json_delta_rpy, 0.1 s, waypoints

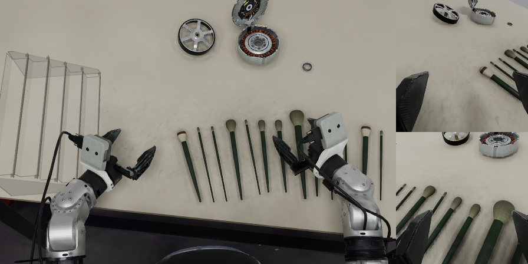R 376 -193 57, 85 44 -28, 43 -90 -11, 82. L 368 120 75, 76 -60 -23, -58 -80 18, 82. Camera 0 4 849, 44 -1 -90, -7 -100 -2

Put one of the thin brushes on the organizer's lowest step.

{"right": {"position": {"x": -25.1, "y": -86.8, "z": 1.3}, "rotation": {"roll": -0.2, "pitch": 7.7, "yaw": -20.3}}}
